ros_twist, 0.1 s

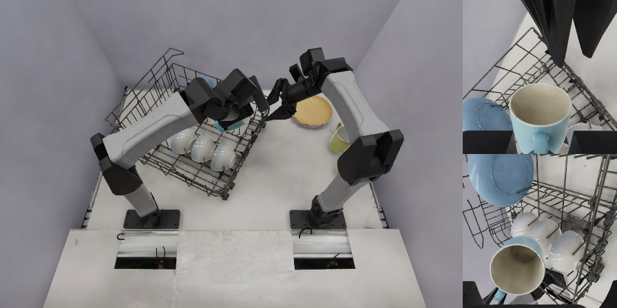R 276 -96 287, 8 76 -64, -30 -60 -74, 44. L 256 26 295, 60 -28 -75, -78 -42 -46, 12. Camera -191 10 855, 49 0 -87, 0 -100 0

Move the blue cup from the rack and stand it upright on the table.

right_twist: {linear: {x: 0.000, y: 0.000, z: 0.000}, angular: {x: 0.00, y: 0.00, z: 0.00}}
right_gripper: {position: 0.044}
left_twist: {linear: {x: 0.002, y: 0.000, z: 0.004}, angular: {x: 0.00, y: 0.00, z: 0.00}}
left_gripper: {position: 0.000}
